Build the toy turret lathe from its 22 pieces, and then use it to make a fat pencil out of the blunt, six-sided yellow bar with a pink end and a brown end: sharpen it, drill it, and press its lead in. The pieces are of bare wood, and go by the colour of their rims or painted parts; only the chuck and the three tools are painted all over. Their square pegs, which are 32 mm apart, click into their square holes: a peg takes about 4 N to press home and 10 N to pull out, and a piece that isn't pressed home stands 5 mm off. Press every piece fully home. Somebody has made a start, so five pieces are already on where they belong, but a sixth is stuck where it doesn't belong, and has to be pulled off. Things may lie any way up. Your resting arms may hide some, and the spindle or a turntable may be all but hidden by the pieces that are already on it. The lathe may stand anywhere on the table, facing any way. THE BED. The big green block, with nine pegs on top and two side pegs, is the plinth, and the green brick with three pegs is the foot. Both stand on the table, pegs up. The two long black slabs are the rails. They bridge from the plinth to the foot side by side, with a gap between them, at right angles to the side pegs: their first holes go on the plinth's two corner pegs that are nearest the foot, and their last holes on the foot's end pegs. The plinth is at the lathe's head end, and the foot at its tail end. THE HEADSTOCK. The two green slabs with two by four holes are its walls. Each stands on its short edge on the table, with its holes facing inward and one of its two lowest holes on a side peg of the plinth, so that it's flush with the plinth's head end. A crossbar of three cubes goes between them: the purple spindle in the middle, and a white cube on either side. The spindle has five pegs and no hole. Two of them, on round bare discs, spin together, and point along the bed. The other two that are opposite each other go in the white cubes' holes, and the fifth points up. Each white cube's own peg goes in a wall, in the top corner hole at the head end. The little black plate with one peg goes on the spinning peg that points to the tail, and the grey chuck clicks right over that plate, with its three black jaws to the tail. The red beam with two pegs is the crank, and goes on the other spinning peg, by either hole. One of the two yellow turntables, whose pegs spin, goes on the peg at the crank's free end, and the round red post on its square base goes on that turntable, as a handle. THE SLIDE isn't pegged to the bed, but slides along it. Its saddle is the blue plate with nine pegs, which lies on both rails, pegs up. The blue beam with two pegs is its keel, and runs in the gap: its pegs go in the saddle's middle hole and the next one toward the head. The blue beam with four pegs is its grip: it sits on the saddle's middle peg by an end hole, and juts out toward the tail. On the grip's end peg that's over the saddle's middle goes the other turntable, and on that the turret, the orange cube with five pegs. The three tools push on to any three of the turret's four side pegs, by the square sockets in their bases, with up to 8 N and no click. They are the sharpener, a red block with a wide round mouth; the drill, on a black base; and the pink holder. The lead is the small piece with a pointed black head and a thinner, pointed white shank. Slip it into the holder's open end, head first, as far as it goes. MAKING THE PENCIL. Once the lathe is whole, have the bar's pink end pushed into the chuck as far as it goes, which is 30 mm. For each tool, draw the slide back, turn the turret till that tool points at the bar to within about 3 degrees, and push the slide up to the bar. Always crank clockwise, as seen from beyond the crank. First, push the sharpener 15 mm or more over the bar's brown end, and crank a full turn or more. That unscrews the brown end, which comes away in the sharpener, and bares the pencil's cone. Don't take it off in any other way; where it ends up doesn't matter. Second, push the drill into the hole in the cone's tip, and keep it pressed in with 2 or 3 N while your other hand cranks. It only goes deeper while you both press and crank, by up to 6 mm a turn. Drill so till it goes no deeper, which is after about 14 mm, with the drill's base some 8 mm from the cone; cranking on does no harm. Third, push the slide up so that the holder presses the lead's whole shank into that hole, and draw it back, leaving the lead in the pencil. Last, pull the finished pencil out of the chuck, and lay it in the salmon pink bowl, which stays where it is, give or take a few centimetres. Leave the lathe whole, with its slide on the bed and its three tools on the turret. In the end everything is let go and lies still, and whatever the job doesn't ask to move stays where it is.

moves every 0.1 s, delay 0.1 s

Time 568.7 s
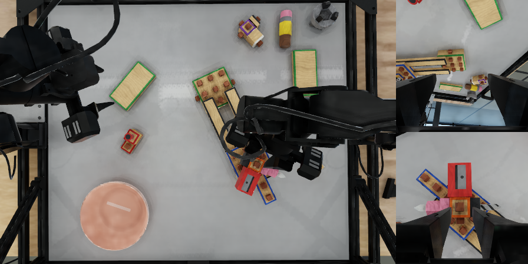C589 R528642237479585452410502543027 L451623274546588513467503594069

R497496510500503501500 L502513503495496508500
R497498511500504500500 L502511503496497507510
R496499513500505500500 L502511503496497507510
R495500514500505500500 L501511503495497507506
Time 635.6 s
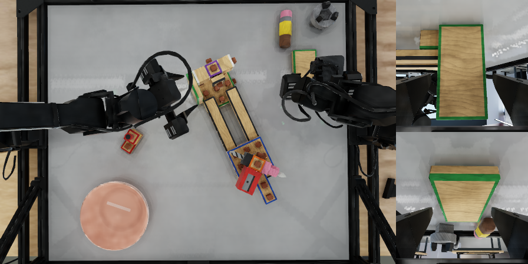C589 R569674295496582558400499493078 L490658278575556536457500590076

R500503502 L505503501
R499503502 L504504501
R500503501 L503502501
R501502501 L503503501
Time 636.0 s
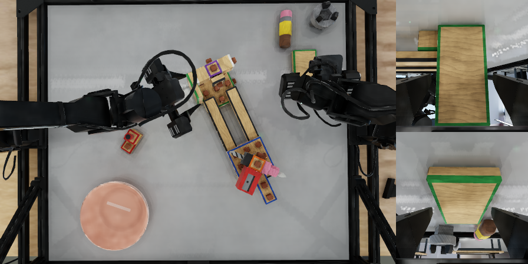C589 R569676296495582557400499494078 L491659279575556536457500590076

R500502502 L504503502
R500502502 L504503502
R499502502 L504503502
R500503501 L504503501
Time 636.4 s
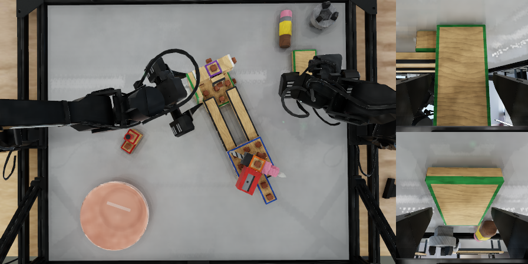C589 R569676297496582557400499494078 L493661280575556536457500590076

R500503501 L504503501
R500503502 L503503501
R499502502 L503502501
R500502501 L503502501
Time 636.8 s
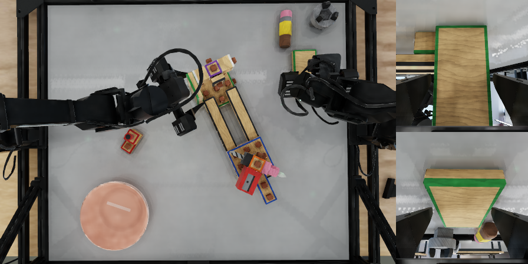C589 R569677297496582557400499494078 L494662280575556536457500590076

L502501501
hold
R500500500500499500460 L500500500500500501460
R500500500500499500460 L500501499500500501460
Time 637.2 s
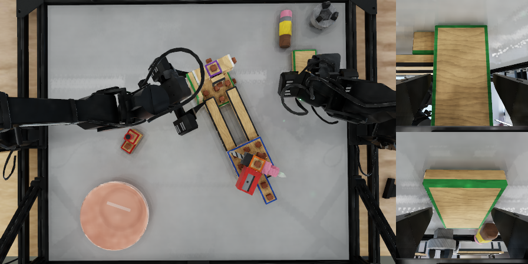C589 R569678297495582557400499493066 L494662280574556536457499590064

R500500500500500500460 L500501500500500500460
R500500500500500500460 L500500500500500500460
R499500500500500500460 L500500500500500500460
R500500500500500500460 L500500500500500500460
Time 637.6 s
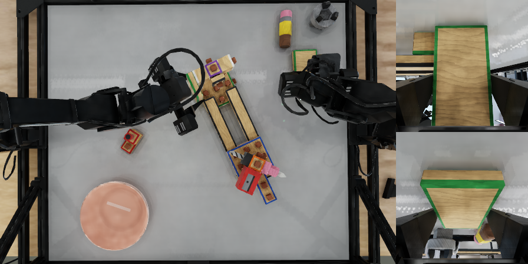C589 R569678297495582557400499493063 L494662280574557536457499590063

hold
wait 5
R499488500
R499477499
R489469499495503505490
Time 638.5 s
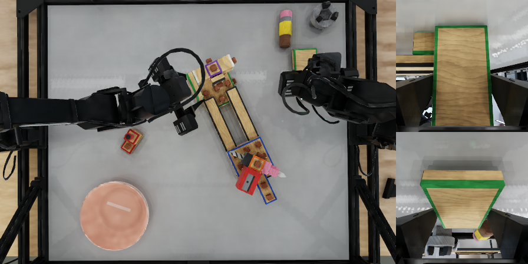C589 R569673297496582557400500493063 L494662280574556536457499590063

R481468499491506510490
R476466499489509513490
R479468497488509512490
R481467497488510512490
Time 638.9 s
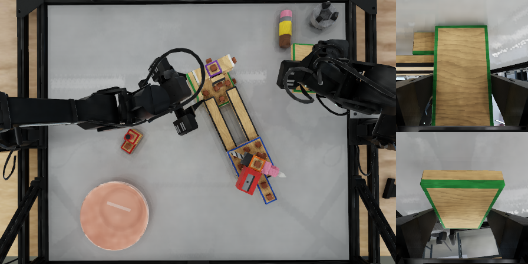C589 R561661296489588546401485505063 L494662280574556536457499590063

R482466496488510512490
R484464495488510512490
R487463495488510512490
R489461493488509512490
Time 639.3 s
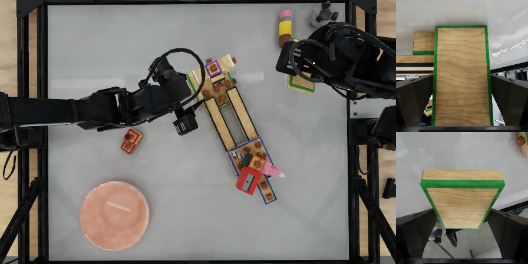C589 R554647294481593532407473523063 L494662280574556536457499590063

R491460491488509511490
R495476494493506507490
R499492498498502502490
hold
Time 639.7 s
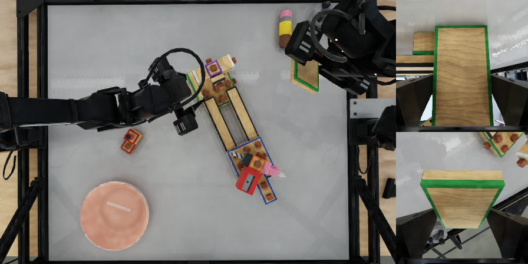C589 R552638292474593524412467535063 L494662280574556536457499590063

hold
hold
hold
R497502500498501501490
R490507501495503504490
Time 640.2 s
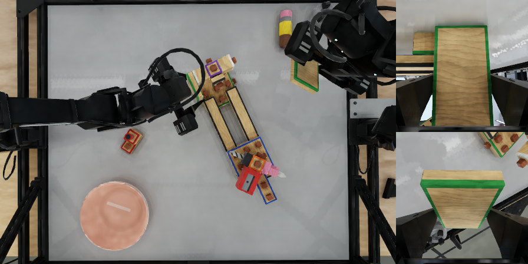C589 R552638292474594524412467534063 L494662280574556536457499590063

R481514502490506508490
R473520502484509512490
R467525502480511514490
R465527503477513516490
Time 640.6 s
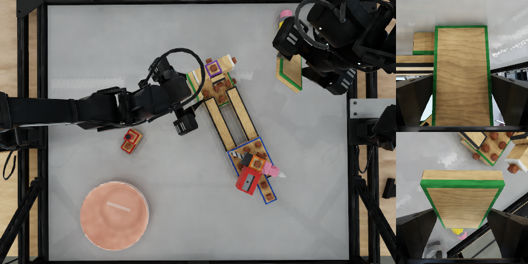C589 R542645292463593509422464552063 L494662280574556536457499590063

R466528504474513517490
R469528505472513517490
R472525505472512516490
R477521505473512516490
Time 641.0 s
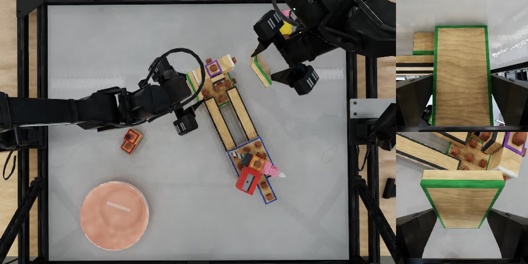C589 R529657293444581485442474577063 L494662280574556536457499590063

R483517505474510515490
R489514505477508513490
R493510503480506510490
R497507502485504507490
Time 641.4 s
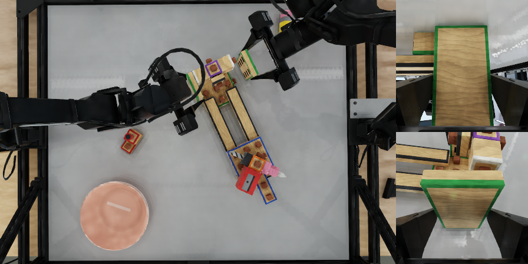C589 R523663294427561469457495590063 L494662280574556536457499590063

R498504501491502505490
R500502500496501502490
hold
hold
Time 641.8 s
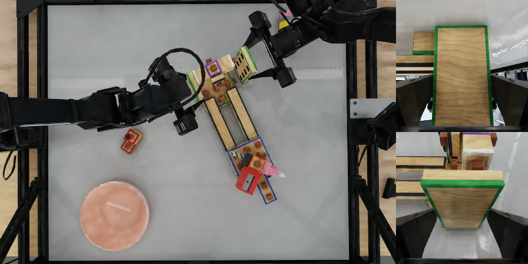C589 R523664294425558466458499591063 L494662280574556536457499590063

hold
hold
R498500499
R496501498
R495501498
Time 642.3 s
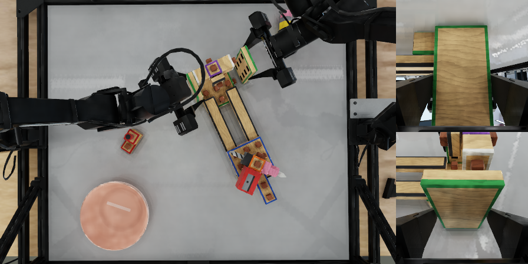C589 R522664294425557466459499591063 L494662280574556536457499590063

R496501499501500500490
R496501499
R496501499
R495500498
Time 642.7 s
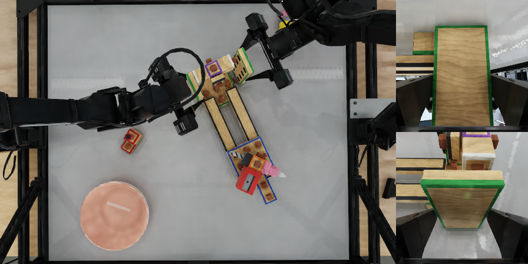C589 R521664293425558467459498591063 L494662280574556536457499590063

R496501499
R497500499
R498500499
R498500499
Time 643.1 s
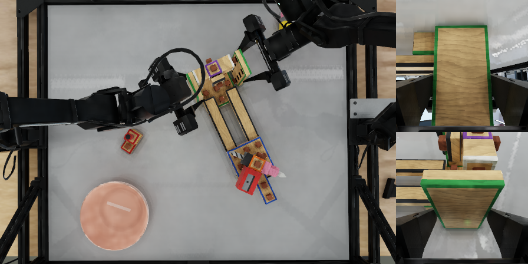C589 R519664293426558467459499591063 L494662280574556536457499590063

R498500500
R498500500
R497499499
R497499499
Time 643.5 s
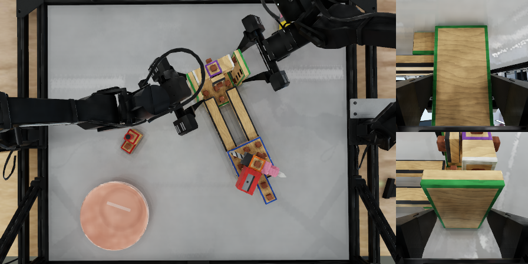C589 R519665293426558467459499591063 L494662280574556536457499590063

R498499499
hold
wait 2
R498499499
R497500498501499500490
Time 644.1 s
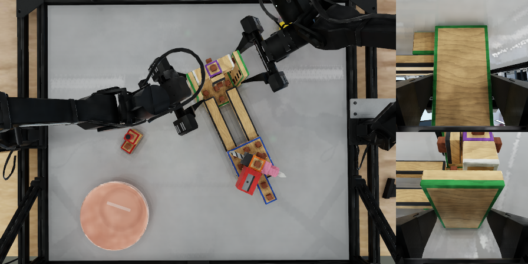C589 R518665292426558467459499591063 L494662280574556536457499590063

R496499498
R496499499
R495499499
R495499498
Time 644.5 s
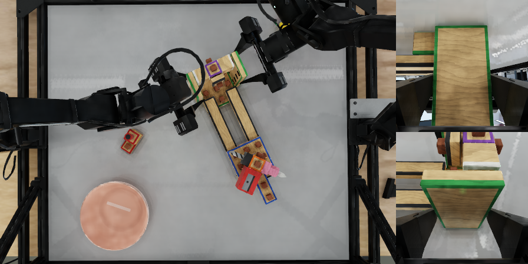C589 R517665292426559467458499591063 L494662280574556536457499590063

R495499497
R495498497500499502490
R495497497
R495497496
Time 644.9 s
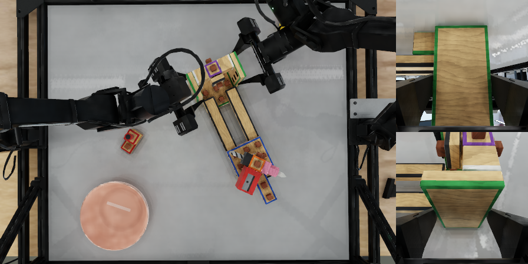C589 R516665291426558467459499591063 L494662280574557536457499590063

R500500500500500500490
R500500500
hold
R498499499
R499500500500500500515 L500502501500500501515
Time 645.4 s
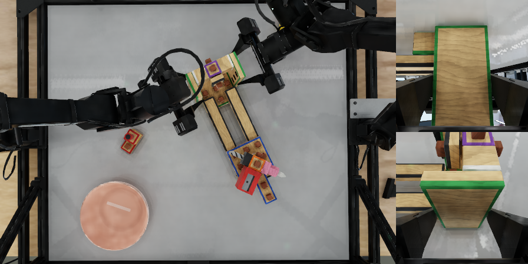C589 R516665291426559468459499591063 L494662280574557536457499590063

R501500501500500500515 L498504500500499502515
R508494504500500500513 L490497497500499501513
R517487508 L482488493
R518488509500502500500 L483487492500500501500
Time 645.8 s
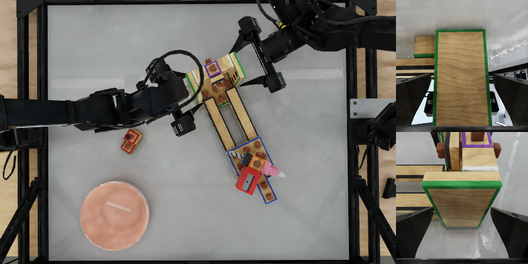C589 R519662292426558467459500591076 L491660279573558536457498590077

R515493507500503499500 L487491493501499503500
R513496505500504499500 L488494493501498503500
R512496505501504499500 L489495494
R512499506501505499500 L489495494500498503488
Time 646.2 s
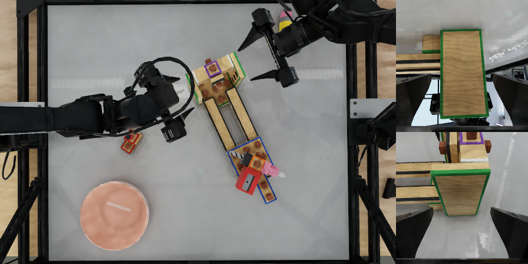C589 R524659295424559471463499593076 L486657276571560537456497590077

R513500506500506499500 L489496494501497504488
R515502506499507498500 L489495493502497505493
R513500506500507499500 L489495494501497504500
R513500506501507499500 L489495494501497504490
